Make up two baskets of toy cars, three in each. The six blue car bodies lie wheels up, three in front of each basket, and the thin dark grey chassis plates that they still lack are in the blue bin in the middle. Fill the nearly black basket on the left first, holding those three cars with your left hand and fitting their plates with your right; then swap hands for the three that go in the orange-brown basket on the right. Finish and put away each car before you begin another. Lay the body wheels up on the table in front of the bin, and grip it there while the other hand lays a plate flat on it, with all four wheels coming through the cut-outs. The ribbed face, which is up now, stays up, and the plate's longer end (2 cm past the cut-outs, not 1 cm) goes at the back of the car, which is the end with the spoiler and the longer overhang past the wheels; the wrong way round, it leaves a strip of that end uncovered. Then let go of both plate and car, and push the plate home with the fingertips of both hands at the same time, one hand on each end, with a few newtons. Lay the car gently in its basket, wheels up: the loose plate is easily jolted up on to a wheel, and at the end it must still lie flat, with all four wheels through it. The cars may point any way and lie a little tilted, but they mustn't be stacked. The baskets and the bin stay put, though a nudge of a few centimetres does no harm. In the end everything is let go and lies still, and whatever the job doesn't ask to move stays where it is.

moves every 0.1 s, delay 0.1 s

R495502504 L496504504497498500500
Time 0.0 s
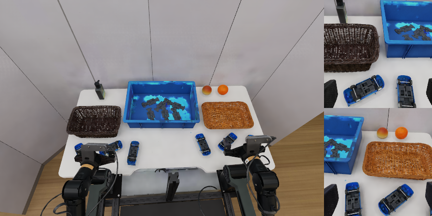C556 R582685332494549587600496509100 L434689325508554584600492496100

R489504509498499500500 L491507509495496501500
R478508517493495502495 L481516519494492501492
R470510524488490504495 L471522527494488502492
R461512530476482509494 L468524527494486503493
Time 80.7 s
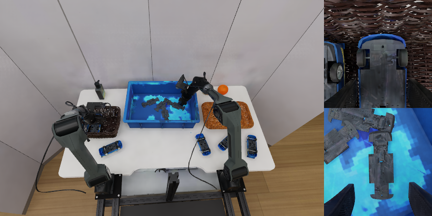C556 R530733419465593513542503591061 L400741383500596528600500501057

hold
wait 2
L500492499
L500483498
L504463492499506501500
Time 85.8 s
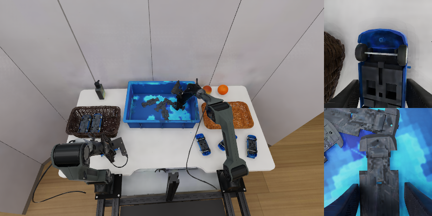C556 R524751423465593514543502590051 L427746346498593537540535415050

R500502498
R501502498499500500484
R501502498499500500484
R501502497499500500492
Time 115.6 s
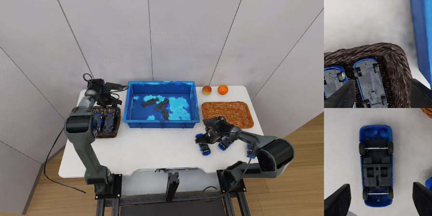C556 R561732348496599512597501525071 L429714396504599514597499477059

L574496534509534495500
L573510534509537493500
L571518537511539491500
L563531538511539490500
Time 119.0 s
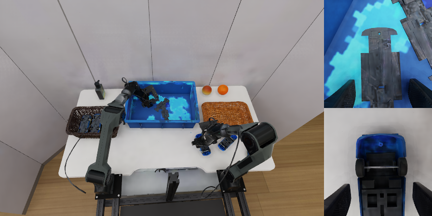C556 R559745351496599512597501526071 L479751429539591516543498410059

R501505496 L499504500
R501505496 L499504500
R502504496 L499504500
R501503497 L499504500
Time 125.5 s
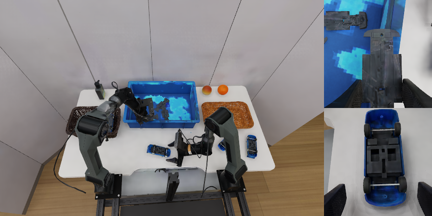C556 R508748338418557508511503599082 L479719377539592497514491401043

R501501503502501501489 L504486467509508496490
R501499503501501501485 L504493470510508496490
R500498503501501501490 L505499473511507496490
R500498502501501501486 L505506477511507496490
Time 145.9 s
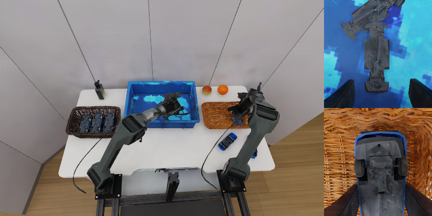C556 R617740396496600506600504504049 L509734396492593536598501521060

R505493504503501498490
R505493504503501498490
R505493504503501498490
R505493504503501498490
R505493504503501498490
R505493504503501499490
R504493504
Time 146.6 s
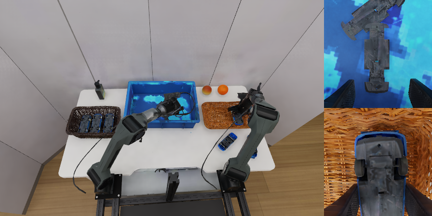C556 R618740396496600507600503504049 L509734396492593536598501521060

R503494503
R502494502
R501495502
R501497501
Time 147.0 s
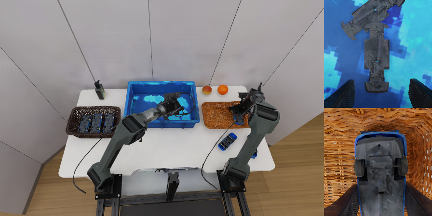C556 R618740397497600509600502504049 L509734396492593536598501521060

R500498501
hold
hold
hold
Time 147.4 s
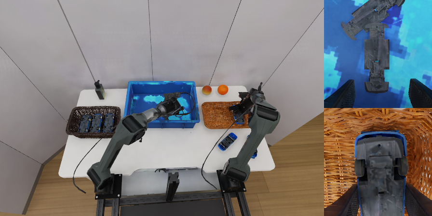C556 R619739397498600509600502503049 L509734396492593536598501521060

hold
R499501500
R499503500
R500503500500500500514
R500503499
R500503499500500500496
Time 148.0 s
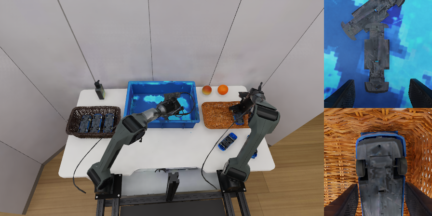C556 R619739397497600509600502503057 L509734396492593536598501521060

R500503499500500500491
R500503499
R500503499
R500503499
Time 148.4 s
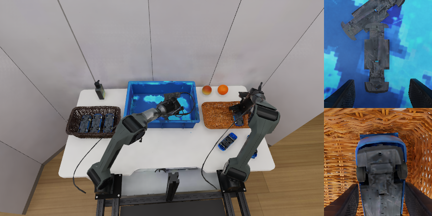C556 R619739397497600509600502503052 L509734396492593536598501521060

R499503499
R499503498499500500508
R499502498499500500508
R499502499
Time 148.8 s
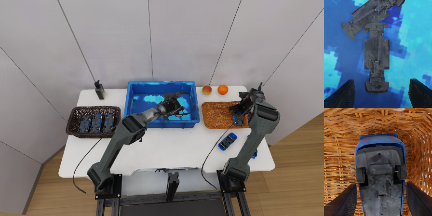C556 R619739397498600510600502503058 L509734396492593536598501521060

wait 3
R499492499
R499484498
R494467487500507500500
R490453476500513500500
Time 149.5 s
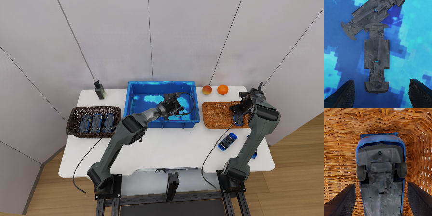C556 R619737397498599510600502502059 L509734396492593536598501521060

R481459457500524500505
R473473442500531500505
R466489435499536500505
R465497437500537499500
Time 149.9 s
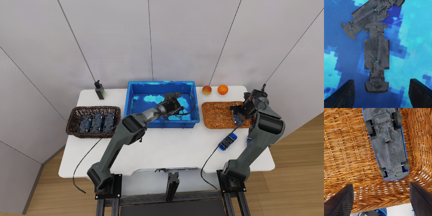C556 R612725382500600510597502475065 L509734396492593536598501521060

R466505442501537498500
R467510445502536498500
R473513455502531498500
R478514465502526498500
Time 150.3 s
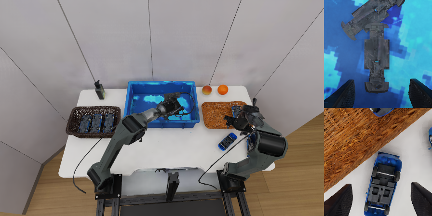C556 R601727360506600508579500438066 L509734396492593536598501521060

R486511478502518498505
R491507487502512499505
R496503495502506499500
hold
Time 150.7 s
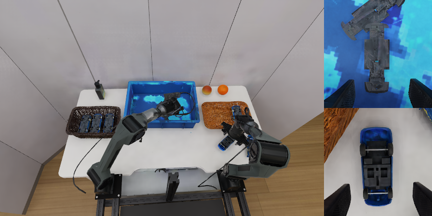C556 R596731352509599507564500423071 L509734396492593536598501521060

hold
hold
hold
hold
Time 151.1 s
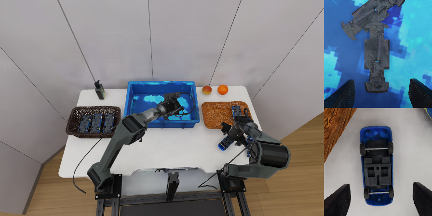C556 R595731352509599508563500422071 L509734396492593536598501521060

hold
hold
R500503501 L499505502
R500507502 L498510505
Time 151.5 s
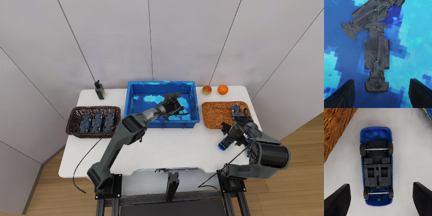C556 R595731352510599508563500423071 L509734396492593536598501521060

R501517504499499500500 L495521510500501501500
R501527505499498500500 L494530515
R502531504 L494533517
R503531504 L496532515502502499500
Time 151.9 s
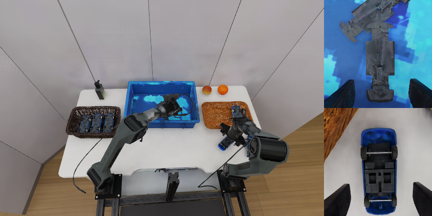C556 R596736353510599508565500424071 L507741398490593535598503520060

R503526503 L499526511
R503522502 L500521507
R503516501 L500515504
R503512500 L500511503
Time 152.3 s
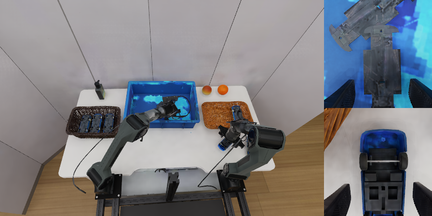C556 R596744355510599509566500425071 L506750402491593536598503518060

R502507499499501500482 L500507502
R502505498499501500482 L500504501
R501503497498501500492 L501502501
R501503497 L500502501
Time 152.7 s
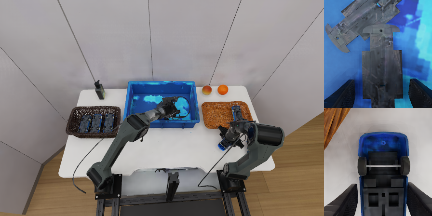C556 R596746355510599510566501425054 L506751402491593536598503518060

R501503497 L500502501
R501503497 L500502500
R501502498499500500487 L500502500500499500490
R501501499499500500487 L500502500499499500490
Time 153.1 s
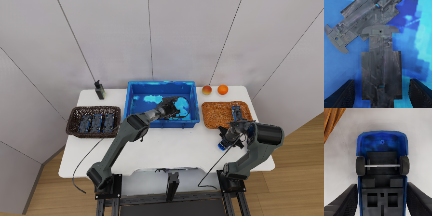C556 R596746355510599509565500424052 L506751402491593537598502518057

R501500499499500500492 L499502499499500500495
R500500499500500500492
R500500500500500500492 L499502499
L499502499
L499501499499500500485
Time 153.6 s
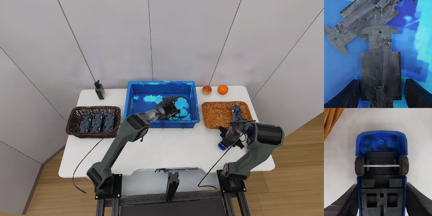C556 R596746355510599509565500424050 L506751402492593537598502519051

L499501499499500500485
L499501499500500501492
L499501499500499500492
L499501499499499500492
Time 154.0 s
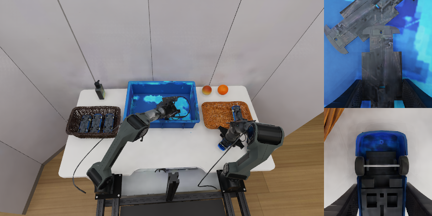C556 R596746355510599509565500424050 L506751403492593537598502518044

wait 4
R496492497
R493483494
R472475482501494500490
R452471470501488500490
R436477468501474498490
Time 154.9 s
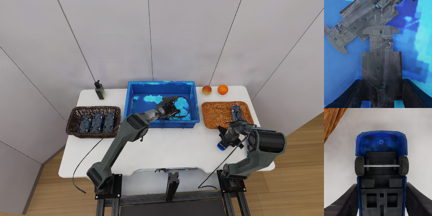C556 R591741352510599510569500428050 L506751403492593537598501518044

R430483472502464497490
R430487484505454497490
R432489493506448497490
R431490499507446498490
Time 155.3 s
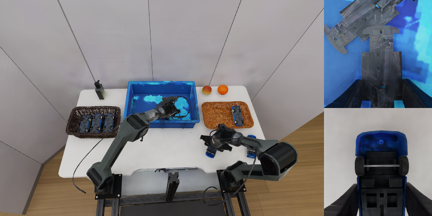C556 R568735343506598516593500464050 L506751403492593537598501519044

R427489503507445499490
R419490503507447501490
R412491502507449503490
R409494501507451504490
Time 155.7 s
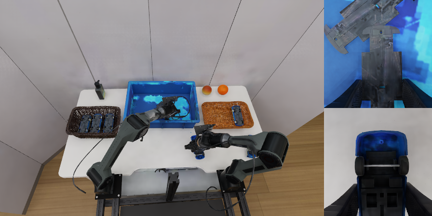C556 R545733341497597523597498524050 L506751403492593537598501519044

R409497500507451505490
R411501500506449506490
R412503500505448506490
R421505499504452507490
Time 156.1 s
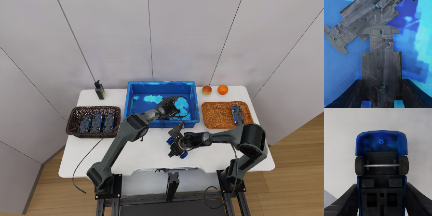C556 R517735341481596521570498572050 L506751403492593537598501519044

R430506499503457507490
R443509499503465507490
R453511500503471507490
R466515501502481506490
